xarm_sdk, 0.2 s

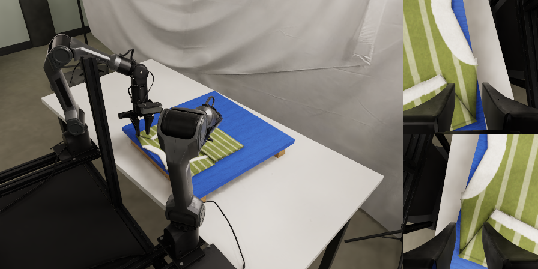R 146 -108 122, -20 39 -90, 98 14 -16, 29. L 162 115 122, -20 -25 -95, -95 29 12, 29. Camera -402 -759 866, 57 57 -60, 71 -70 1
right.set_servo_cartesian([145.8, -108.3, 122.3, -170.2, -24.2, 94.1])
right.set_gripper_position(250)
left.set_servo_cartesian([162.1, 115.4, 122.4, 172.6, -17.0, -105.0])
left.set_gripper_position(243)

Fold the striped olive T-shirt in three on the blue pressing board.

right.set_servo_cartesian([140.0, -104.7, 110.2, -170.5, -24.2, 94.3])
right.set_gripper_position(242)
left.set_servo_cartesian([154.5, 115.8, 108.8, 171.5, -16.9, -105.2])
left.set_gripper_position(240)
